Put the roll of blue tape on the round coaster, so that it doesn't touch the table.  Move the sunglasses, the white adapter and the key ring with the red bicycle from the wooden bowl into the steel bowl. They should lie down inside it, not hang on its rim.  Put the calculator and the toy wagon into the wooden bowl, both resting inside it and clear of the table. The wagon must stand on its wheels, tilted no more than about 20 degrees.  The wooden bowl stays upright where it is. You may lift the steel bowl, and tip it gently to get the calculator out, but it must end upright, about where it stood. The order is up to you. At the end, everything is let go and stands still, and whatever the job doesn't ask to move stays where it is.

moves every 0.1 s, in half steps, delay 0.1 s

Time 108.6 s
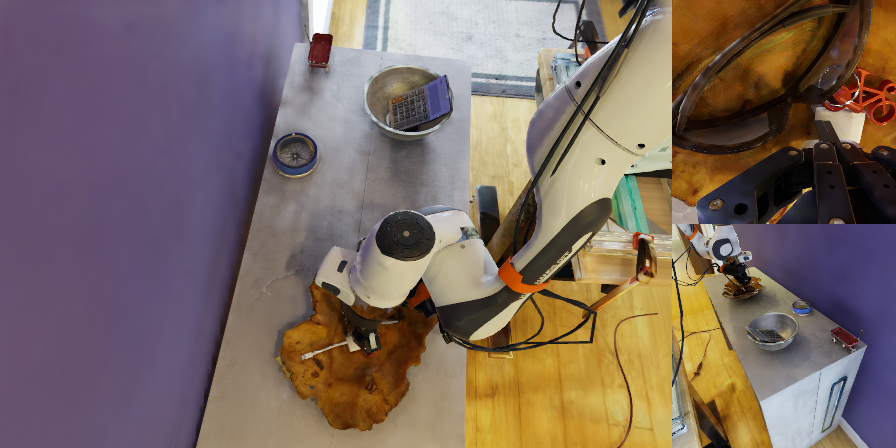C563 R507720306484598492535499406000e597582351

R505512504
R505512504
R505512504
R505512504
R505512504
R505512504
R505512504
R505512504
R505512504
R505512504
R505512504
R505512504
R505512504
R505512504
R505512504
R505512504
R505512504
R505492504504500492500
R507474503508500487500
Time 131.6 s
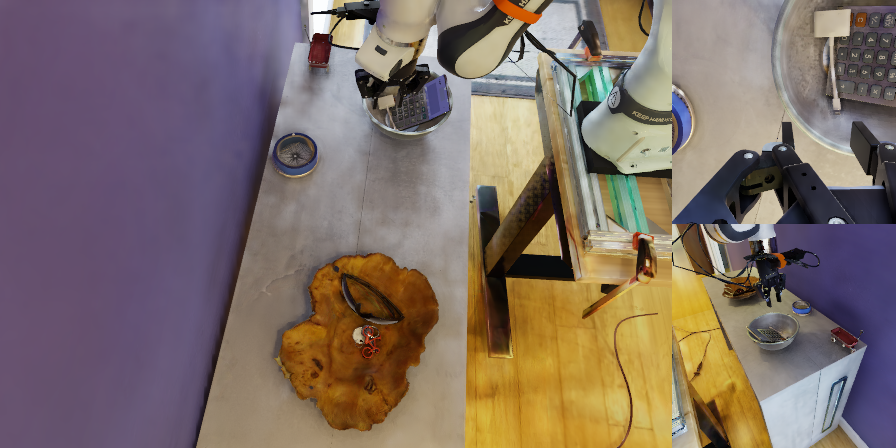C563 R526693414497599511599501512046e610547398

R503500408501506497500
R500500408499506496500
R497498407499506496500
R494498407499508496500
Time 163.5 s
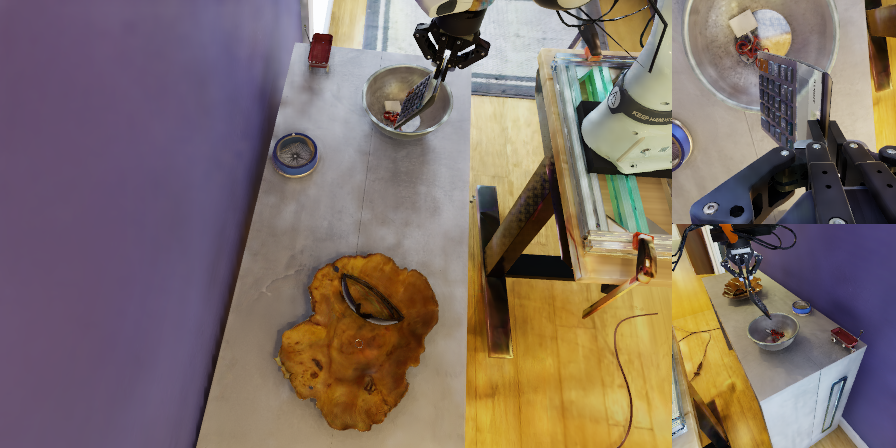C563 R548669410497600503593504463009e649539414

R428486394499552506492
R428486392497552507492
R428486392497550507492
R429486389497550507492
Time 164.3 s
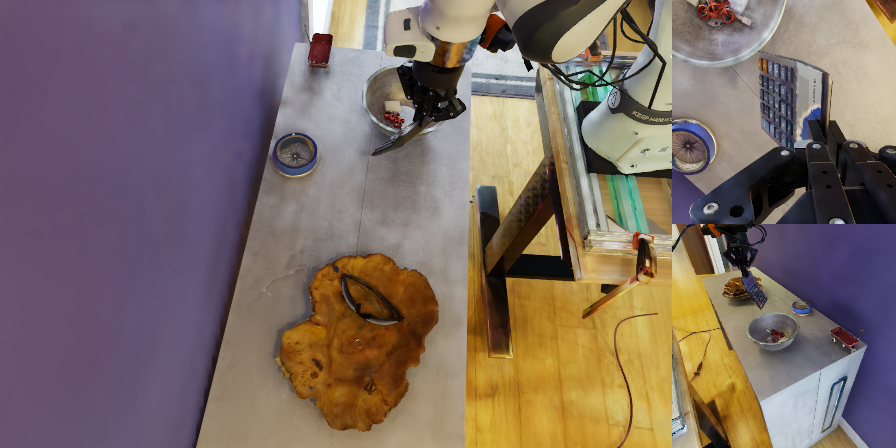C563 R537670383498600506563506422009e634539404

R434486383496552505492
R435488380498550504492
R436488379498550504492
R436488379496550505492
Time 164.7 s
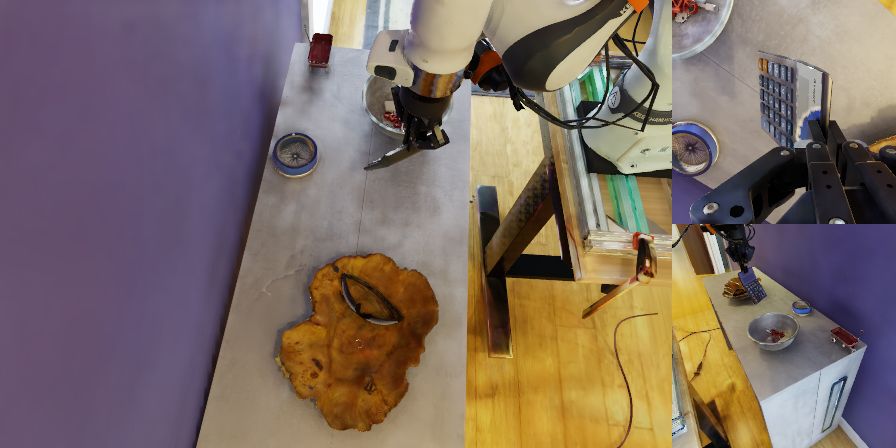C563 R532670372499600507545506411009e627541400

R438488378496552505492
R438488378496552505492
R440488377496552505492
R440488374495552503492
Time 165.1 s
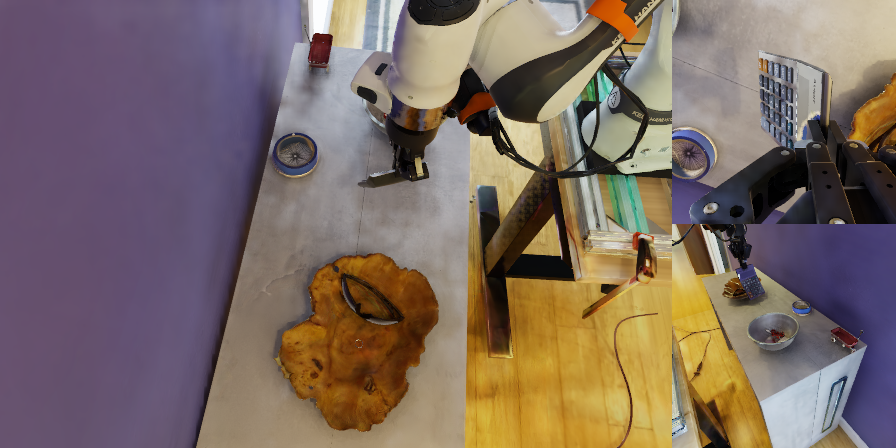C563 R526670358500600507519507402009e619544393

R442488373495552503492
R442490373495552503492
R442490373496550505492
R442490370498550504492
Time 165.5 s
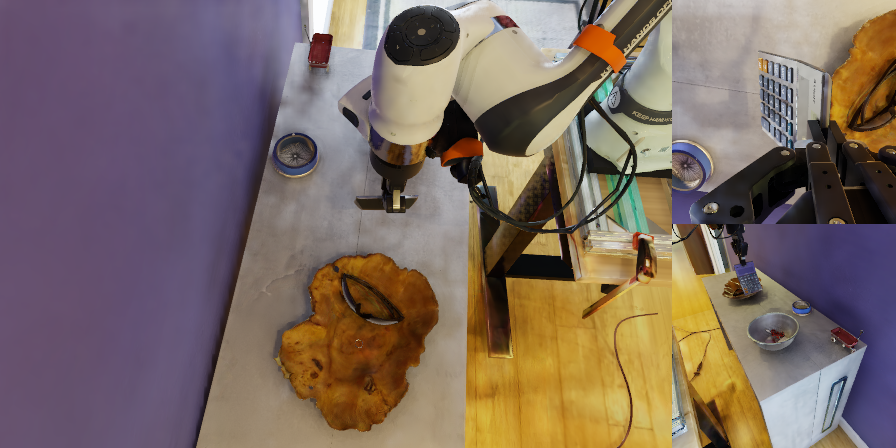C563 R520671344502600507494507400009e613547387

R444490369497550502492
R444490369495552503492
R444490369495552503492
R445490370496552505492
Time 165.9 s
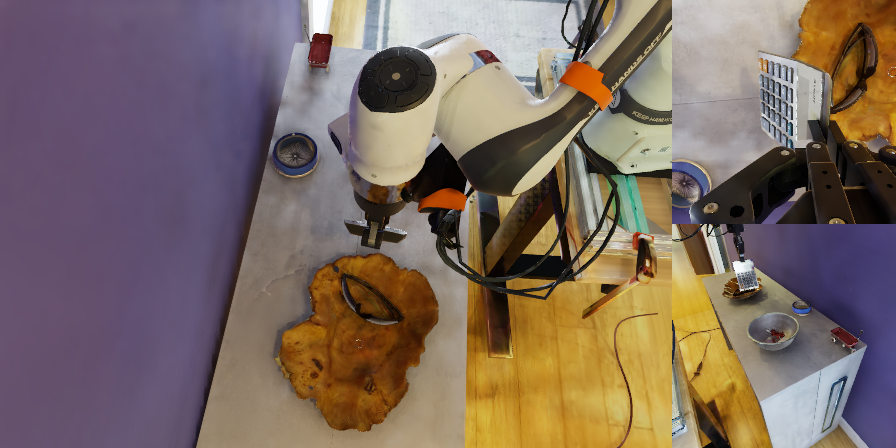C563 R516671333504600507474508404009e607552381

R447490369498550504492
R447490369498550504492
R446490368496550505492
R447492369496552505492
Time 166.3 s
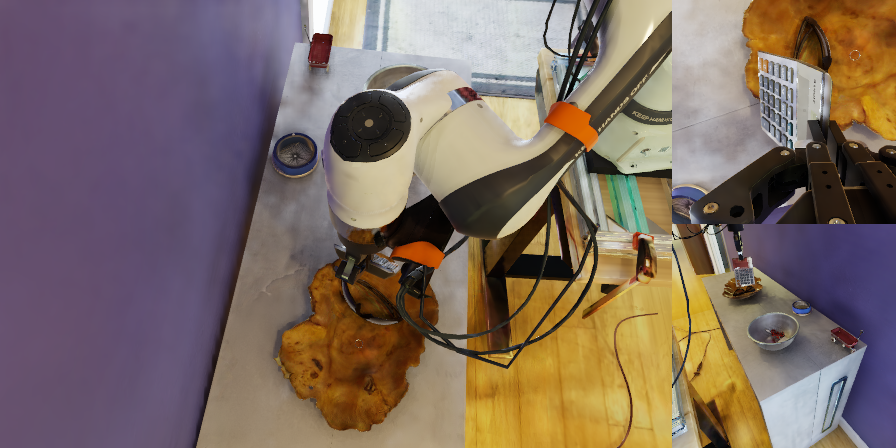C563 R511671319505600506451508413009e602558374

R451492376496550505492
R459492395496540505492
R464496406496532505492
R468498415496528505492
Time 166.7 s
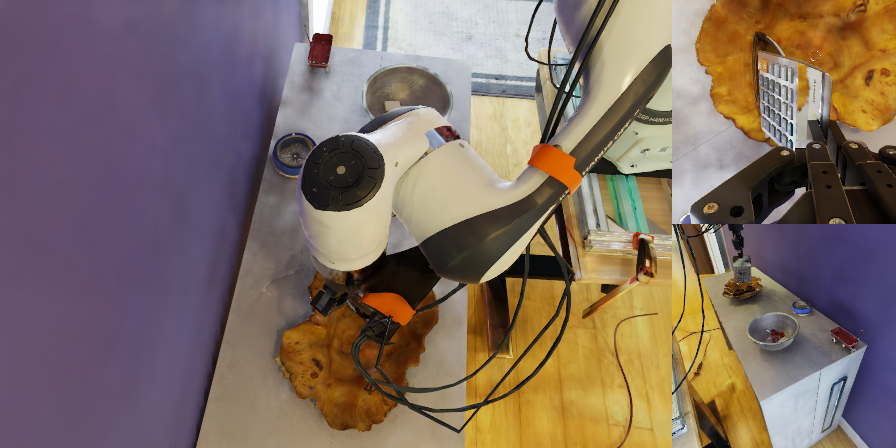C563 R506672308506600505433508426009e597566367

R472500420496526505492
R478498425496522505492
R484500434496514505492
R488500440496508505492
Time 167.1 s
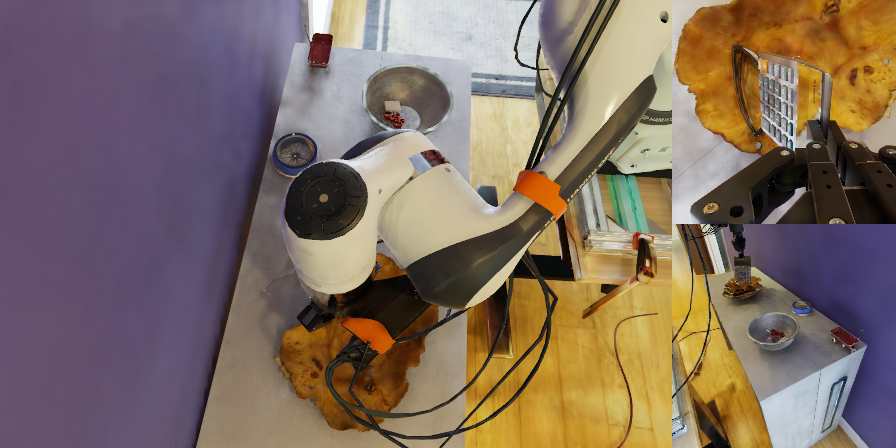C563 R503675303506600505426508434009e594571363

R490500446495506503492
R491500448495504503492
R492500450495504503492
R493498451496504505492
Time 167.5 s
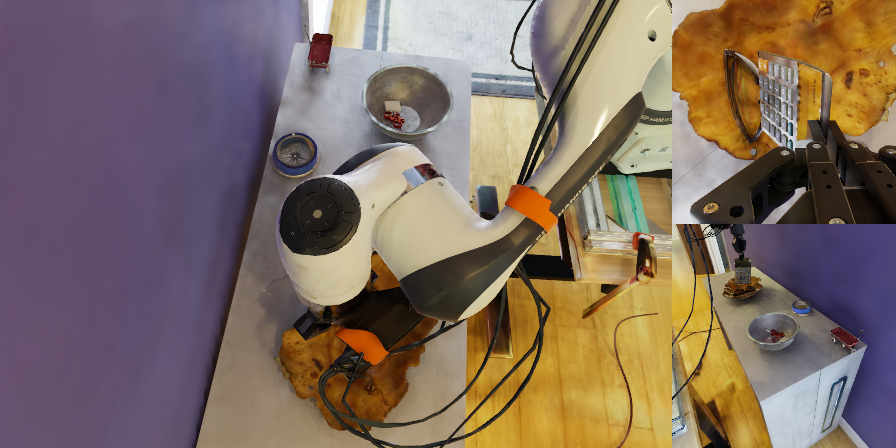C563 R502678301507600505425508435009e593574362

R494492453496504505492
R496488455496504505492
R496484455496504505492
R497482456496504505492
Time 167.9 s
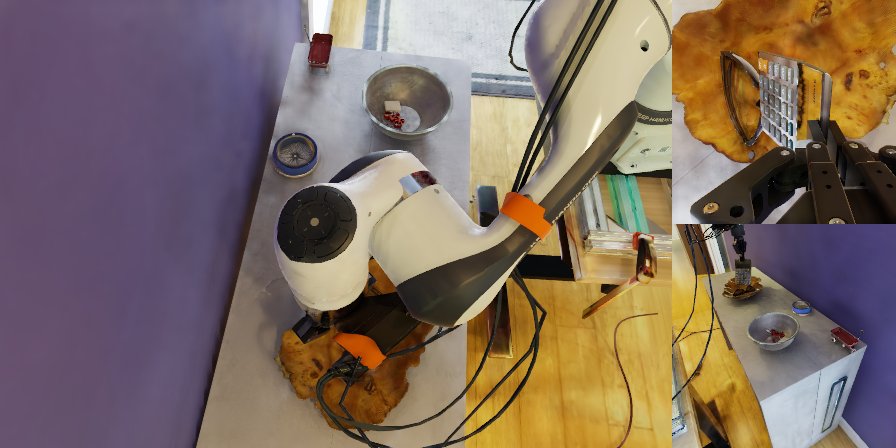C563 R502679301507600505424509435009e592575361

R497482456496502505492
R500484461496502505492
R499490474
R498498489
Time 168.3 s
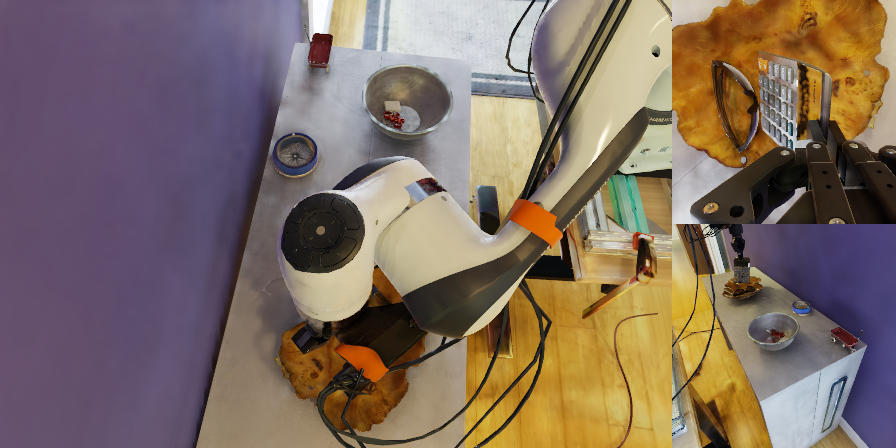C563 R502677295505600504424506436009e593576359

R496502501
R496504505
R498502504
hold
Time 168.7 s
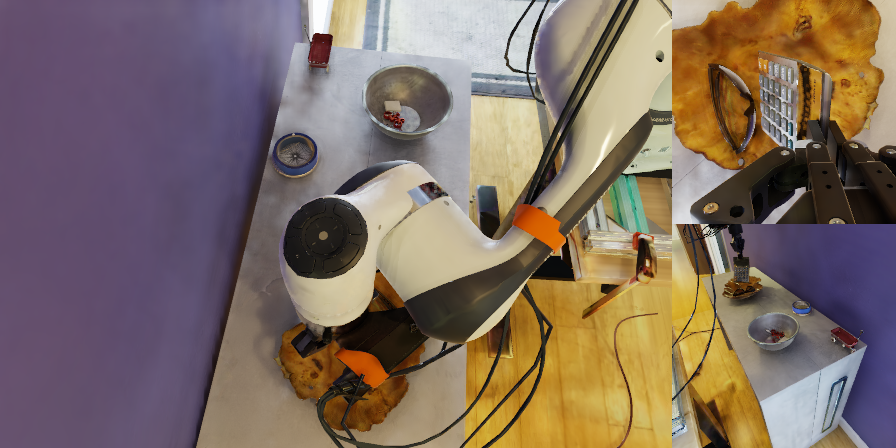C563 R501677295504600504423506436009e593577359

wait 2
R502520499
R502542499
R501556497
R501564497
R499560496
